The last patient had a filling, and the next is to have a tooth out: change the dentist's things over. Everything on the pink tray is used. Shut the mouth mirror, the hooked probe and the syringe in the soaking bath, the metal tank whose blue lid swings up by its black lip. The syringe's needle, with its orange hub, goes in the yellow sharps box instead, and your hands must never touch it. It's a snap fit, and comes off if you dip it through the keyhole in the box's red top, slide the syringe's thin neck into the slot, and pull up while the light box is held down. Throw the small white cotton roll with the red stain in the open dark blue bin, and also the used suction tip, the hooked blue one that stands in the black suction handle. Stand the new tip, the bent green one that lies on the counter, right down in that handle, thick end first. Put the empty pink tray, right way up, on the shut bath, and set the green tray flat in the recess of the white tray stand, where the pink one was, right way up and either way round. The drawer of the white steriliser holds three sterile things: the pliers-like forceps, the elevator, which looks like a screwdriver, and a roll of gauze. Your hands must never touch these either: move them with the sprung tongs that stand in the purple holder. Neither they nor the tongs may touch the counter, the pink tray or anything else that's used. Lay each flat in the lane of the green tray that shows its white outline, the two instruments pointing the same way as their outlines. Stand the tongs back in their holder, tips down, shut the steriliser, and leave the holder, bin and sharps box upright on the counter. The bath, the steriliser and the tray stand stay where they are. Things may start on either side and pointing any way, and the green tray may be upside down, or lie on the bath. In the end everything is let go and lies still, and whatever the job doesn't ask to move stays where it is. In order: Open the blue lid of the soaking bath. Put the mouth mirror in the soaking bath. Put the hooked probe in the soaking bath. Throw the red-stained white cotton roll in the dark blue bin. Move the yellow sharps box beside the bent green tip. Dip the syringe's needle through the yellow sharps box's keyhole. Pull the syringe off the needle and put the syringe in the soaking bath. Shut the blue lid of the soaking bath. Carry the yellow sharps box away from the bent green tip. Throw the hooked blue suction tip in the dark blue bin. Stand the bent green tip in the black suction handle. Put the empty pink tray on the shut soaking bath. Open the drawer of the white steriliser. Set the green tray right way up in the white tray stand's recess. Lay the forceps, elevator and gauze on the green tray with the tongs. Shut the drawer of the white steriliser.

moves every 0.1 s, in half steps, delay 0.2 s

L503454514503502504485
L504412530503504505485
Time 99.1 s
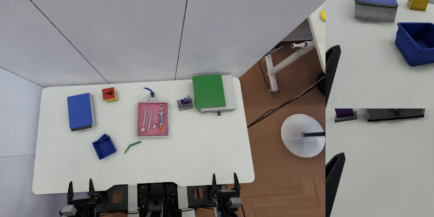C578 R575712217497503600600507503097 L404711207484505599598486517097

L503388546504506507480
L503394555504506507487
L505402566503508505483
L505406575504506507489
L500418584502506508485
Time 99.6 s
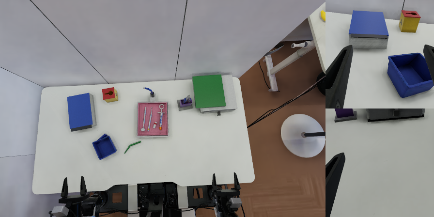C578 R575712217497503600600507503097 L405688217489499599599490511068

L508426590501510506489
L483480577493498504475
L476530562484496501480
L471556547480494502489
L469560539482494500482
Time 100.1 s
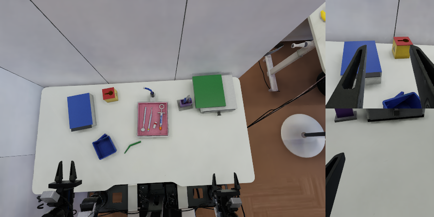C578 R575712217497503600600507503097 L404676235493500600600494507035

L469566539480492500483
L467576539477492498490
L479554527484496499500
L478554525484496499491
L476558531484496499491
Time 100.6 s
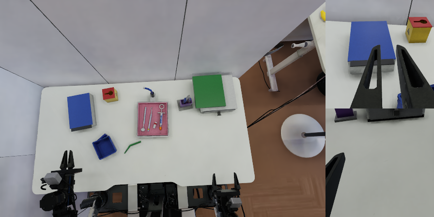C578 R575712217497503600600507503097 L398689244489514598599495512018

L471570538480494500495
L478558525484496499500
L478552523485496499494
L473558528484494499494
L472568534480494500500
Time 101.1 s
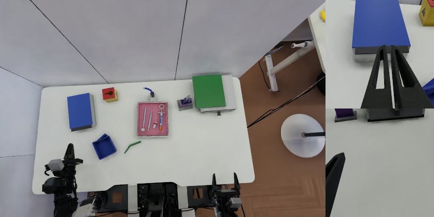C578 R575712217497503600600507503097 L393699250486524596599497515000

L480556524484496499500
L482542520487496498500
L481538518488496500500
L483534516490496500500
L485530515492496500500
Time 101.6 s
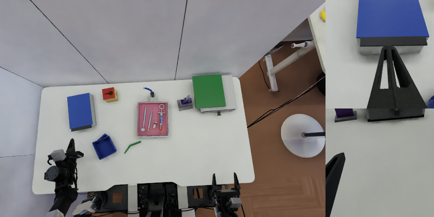C578 R575712217497503600600507503097 L389711257484535592598498518000

L486522513494496501500
L490518510494498501500
L491516508
L491516508496498501500
L491518508494498501500
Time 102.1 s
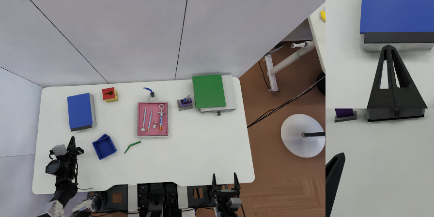C578 R575712217497503600600507503097 L387715259483540590598498520000

L491518508494498501500
L493510505
L496508503
L496502501
hold
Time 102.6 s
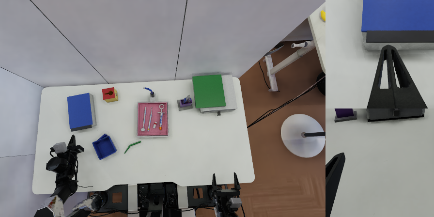C578 R575712217497503600600507503097 L386718261482542589598499520000

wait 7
L502530508
L501560514
L505564507493502497500
L505548513493502495500
L501522526
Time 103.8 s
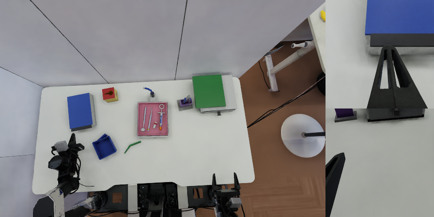C578 R575712217497503600600507503097 L384726263481543588598500522000

L500508533
L500500531
L500472520
L502454512
L502436510
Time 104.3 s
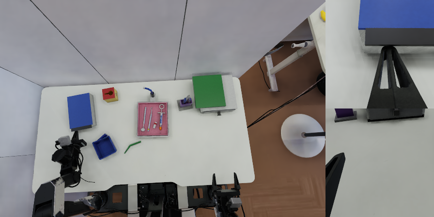C578 R575712217497503600600507503097 L383728268481545588598499521000

L501424514506502501500
L499412525506502501500
L498406533
L495404546506500501500
L495406556
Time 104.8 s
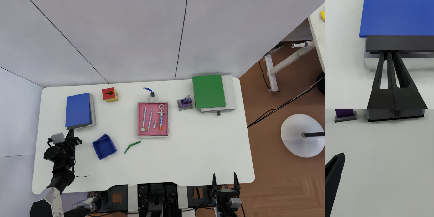C578 R575712217497503600600507503097 L382713271482546587598499521000

L491416569
L491422577
L489448578
L491460577
L492474565
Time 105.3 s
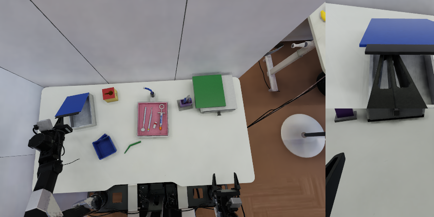C578 R575712217497503600600507503097 L379694288481543588598499522000

L495484566
L492490571
L493494567
L494502562
L495504558
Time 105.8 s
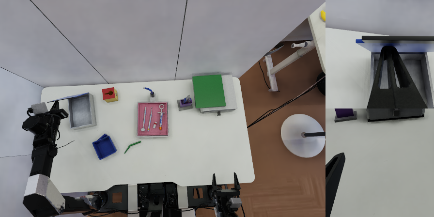C578 R575712217497503600600507503097 L376691302481542589598499522000

L496504554
L500506539
L500504533
L502504528
L503504524
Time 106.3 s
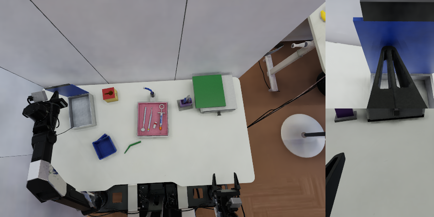C578 R575712217497503600600507503097 L373692313481542589598499522000

L504506520
L505504517
L505502517
L505504517
L504504518
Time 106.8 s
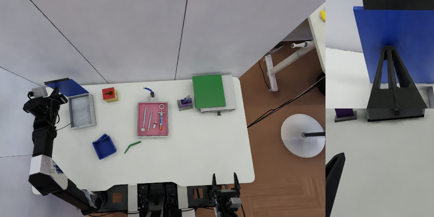C578 R575712217497503600600507503097 L372693317481542589598499522000

L504504511
L507502505
L509498502
L509498502
L508498500
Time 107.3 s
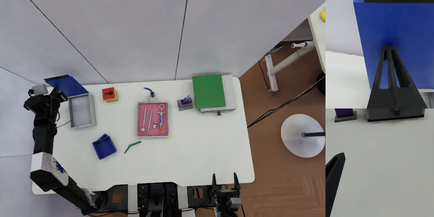C578 R575712217497503600600507503097 L372693319481542589598499522000

L506500501
L504500501
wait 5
L513500473498502500514
L524500444498502500505
L525498442
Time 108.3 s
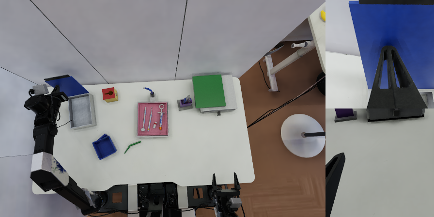C578 R575712217497503600600507503097 L373694319481543589598499521003

L543496459498502500504
L560508474492504500509
L575518479489508498506
L576518481490508500507
L576518481488506500506
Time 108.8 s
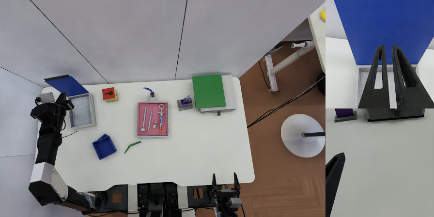C578 R575712217497503600600507503097 L385695309484546587598499518010

L578512480489508498500
L549506488494506499500
L547510489494504499509
L558514484492504500509
L578516480490508500505
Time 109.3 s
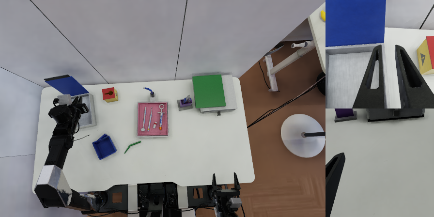C578 R575712217497503600600507503097 L399698306488553584599500515019

L551508488492506500500
L549508490492504500509
L559510488492504500509
L579512486492508500505
L551508490494506499500
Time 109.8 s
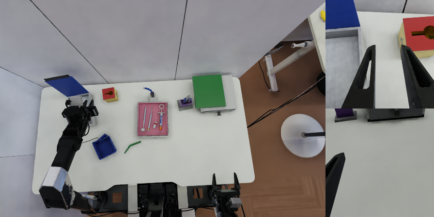C578 R575712217497503600600507503097 L415701302492560580600500510032

L547508491494506501500
L557510489492504500500
L577514485490508500500
L553508491494506499500
L549508490494504499508
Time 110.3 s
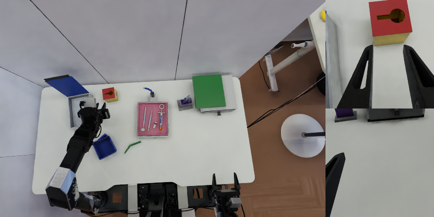C578 R575712217497503600600507503097 L428704299496564576600500506032

L559510488494504499508
L577514485492508500505
L551510490494506501500
L547510493494506501500
L559510488492504500500
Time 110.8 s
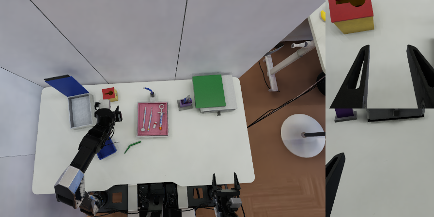C578 R575712217497503600600507503097 L442706296500569573600499501039

L575514485490506500500
L553510491494506499500
L549510492494506499500
L559510488492506500500
L571508486492506500500
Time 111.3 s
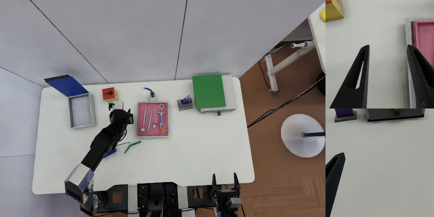C578 R575712217497503600600507503097 L456709293503574567600498498039

L551510492494506501500
L540510494496504501500
L535508493496502499500
L535504493
L532506496496504501500
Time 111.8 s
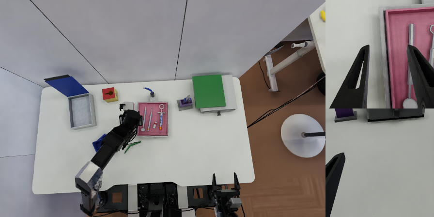C578 R575712217497503600600507503097 L466711291505577564600497495039

L524506497
L518504498
L516502497498502500500
L516502497
L516502499
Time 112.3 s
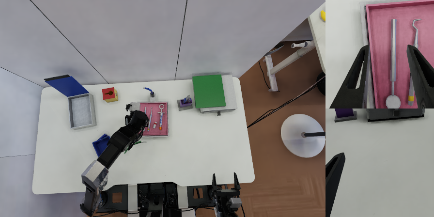C578 R575712217497503600600507503097 L472712289506579562600498493039

L516504497498502498500
L508502498
hold
hold
hold
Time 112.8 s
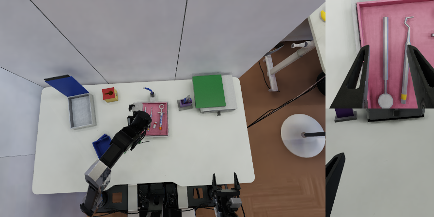C578 R575712217497503600600507503097 L475712289507579561600497493039

L502530500496500503481
L504560497495502505481
L501554494495502505489
L498556492493500505500
L501560496495500503500
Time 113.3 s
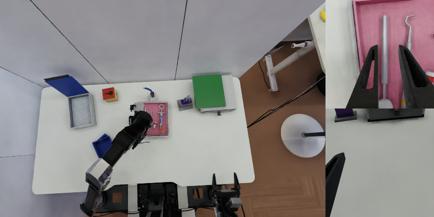C578 R575712217497503600600507503097 L475720289506581559600499492021

L500556498
L495544497
L496524499498500500479
L496510499498500500479
L498502500500500500491
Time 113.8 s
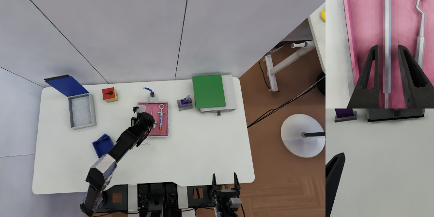C578 R575712217497503600600507503097 L475730288505582557600499492009

L498500500500500500494
L498502500500500500494
L498502500500500502494
L500482500
L500462500
L503436504
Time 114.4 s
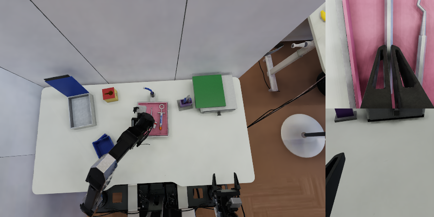C578 R575712217497503600600507503097 L475729288505583556600500492007

L503420504
L503442505
L505474505
L502496502
hold
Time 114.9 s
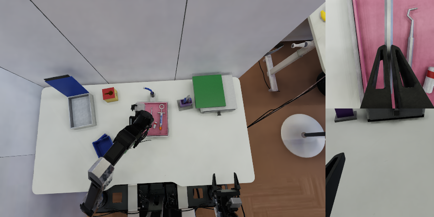C578 R575712217497503600600507503097 L475717289506582557600499492007

hold
hold
hold
hold
hold
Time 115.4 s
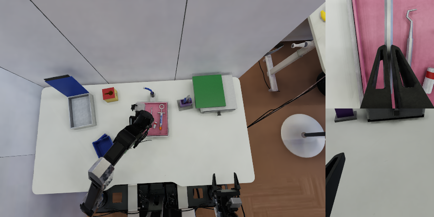C578 R575712217497503600600507503097 L475717288505582557600500492007

L470496504500496500494
L440492508500494500494
L419492512500492498494
L441486512502492498494
L445492509500494498494
L436494509500494500494
L421498512500490500494
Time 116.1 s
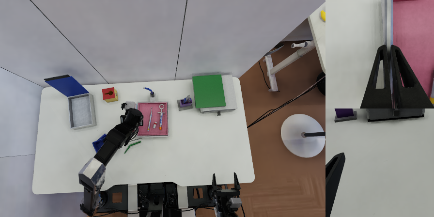C578 R575712217497503600600507503097 L462716290503582557600500496007

L417496512500490500494
L419492512502492498494
L421494512500490498494
L419498512500490500494
L419500512500492500494
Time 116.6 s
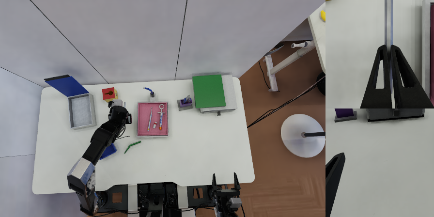C578 R575712217497503600600507503097 L444716293499582557600500502007

L420500510500490498494
L418500510502490498494
L419502512502492500494
L418504510500490500494
L421506512500490498494
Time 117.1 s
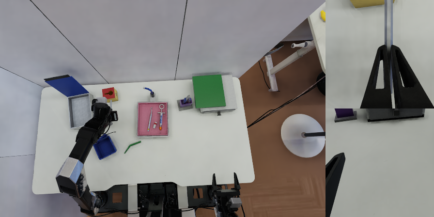C578 R575712217497503600600507503097 L428716295496582557600500508007

L421508512500492498494
L419510512500490500494
L418510510500490500494
L421510512502492500494
L421512512502490500494
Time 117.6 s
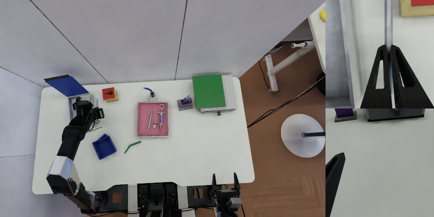C578 R575712217497503600600507503097 L410717297492582557599500514007

L420518510500490498494
L426522509500492498494
L434522509500492500494
L460526506
L482532502
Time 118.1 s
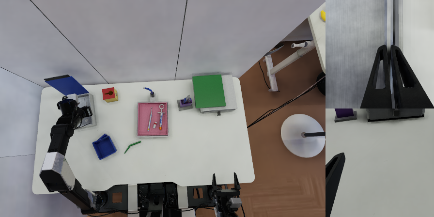C578 R575712217497503600600507503097 L393722300488582556598500521007

L493536497
L495532497
L494522499
L496516499
L496516499
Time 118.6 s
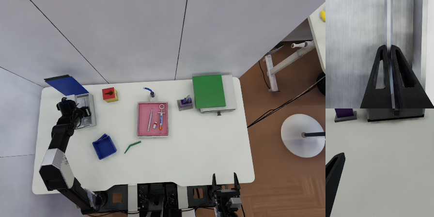C578 R575712217497503600600507503097 L392728300488582556598500521007

L496516499
L496518499
L496518501
L496512499500500498514
L496506499500500498510
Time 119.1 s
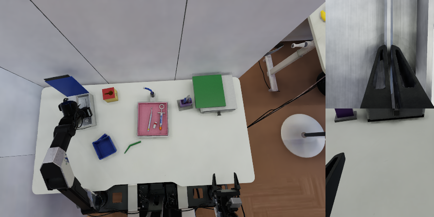C578 R575712217497503600600507503097 L392731300488582557598500521007

L494500499500500500507
L494500501
L494500501
hold
hold
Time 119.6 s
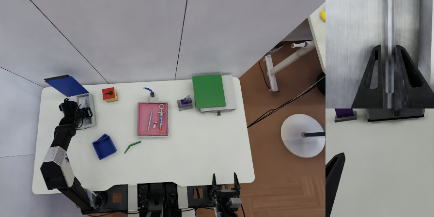C578 R575712217497503600600507503097 L391732300488582556598500521017

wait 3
L500468500
L500434500
L524428499504502499500
L547432499506504501500
L571462490502508500509
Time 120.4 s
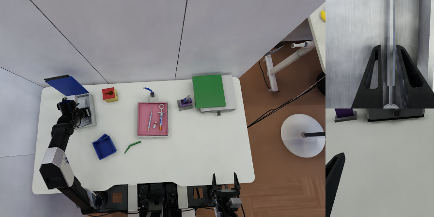C578 R575712217497503600600507503097 L392724299489582556598499521017

L583480488502510500509
L580492484500510500505
L580496484500510500500
L581492486502510500500
L582490484502510500500
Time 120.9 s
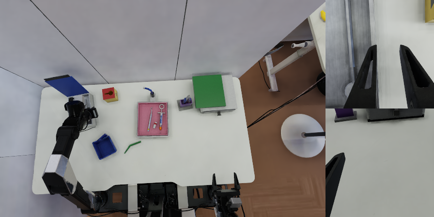C578 R575712217497503600600507503097 L410720297493582557599499514025

L580490484502510500509
L580490484502510500509
L580490484502508500506
L582490484500510500500
L582492484500510500500
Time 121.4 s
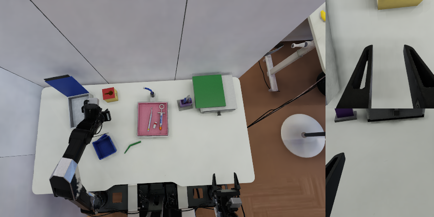C578 R575712217497503600600507503097 L426718294497581559600498508033

L581492486502510500500
L581492486502510500506
L580490484502510500506
L580492484500510502500
L580492484500510502500
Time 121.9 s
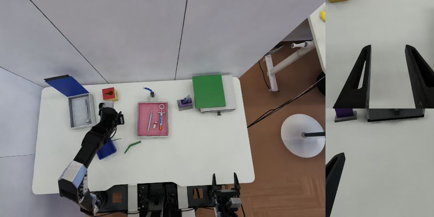C578 R575712217497503600600507503097 L444716291502580560600497501039

L583492486502510500500
L581492486502510500500
L580492484502510500500
L580492484502508500500
L577492485502508500500
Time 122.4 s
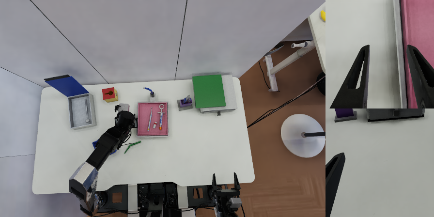C578 R575712217497503600600507503097 L462714288506580560600497493039

L553494489500506500500
L541496492500506500500
L537494493
L539494490502504500500
L537496491
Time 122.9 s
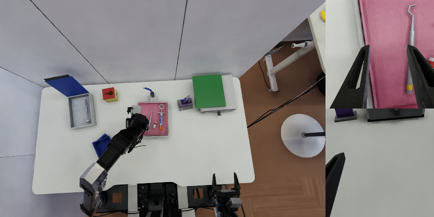C578 R575712217497503600600507503097 L475713285510580560599497488039

L527496493
L524498495500504500500
L519498494
L519498494
L521496494
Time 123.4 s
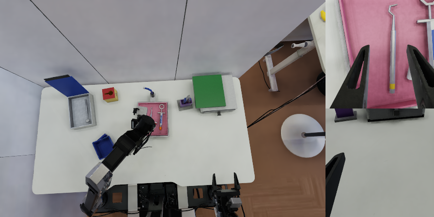C578 R575712217497503600600507503097 L480713285511579560599497487039

L519496494
L511498496
L507498496
L504498497
L504498497
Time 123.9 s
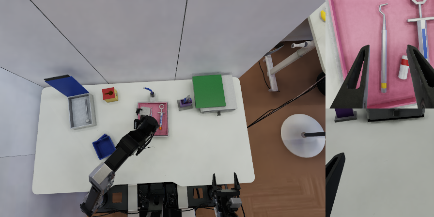C578 R575712217497503600600507503097 L483712284511580559599496486039

L504498497
L504498497
L504500497
hold
hold
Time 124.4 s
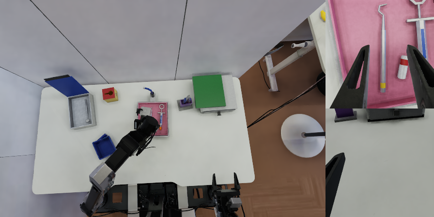C578 R575712217497503600600507503097 L483712284511579560599497486039

hold
L498530500498502502482
L494560501497502505482
L491554498495500505489
L493554497493500505500
L498558500495500503500
